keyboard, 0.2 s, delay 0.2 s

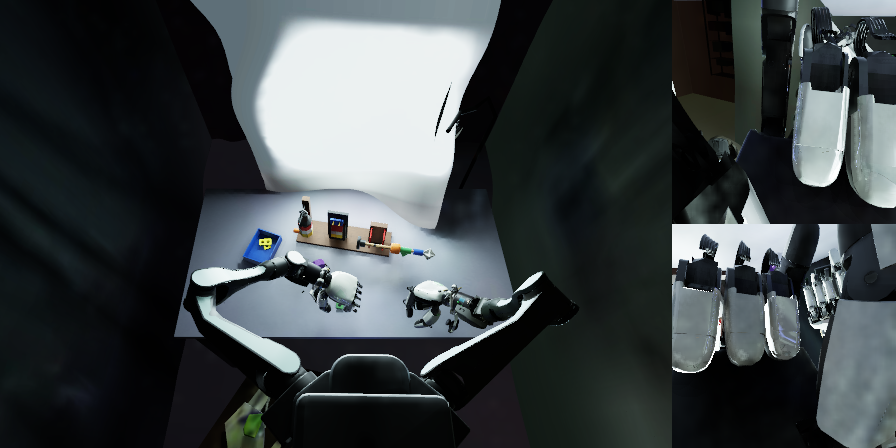R 247 1174 348, -76 40 -52, 48 -20 -86, 20, tips 43 100 72, 45 53 77, 22 79 11, 36 77 -2, 48 76 -19. L 7 1181 385, -5 88 -47, 99 -1 -12, 38, tips 16 -106 83, 20 -40 83, 16 -73 18, 32 -72 8, 49 -71 -4. Camera 1248, 0 86 51, 100 0 0

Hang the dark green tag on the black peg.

R> z7 L> d1 f1 s1 x1
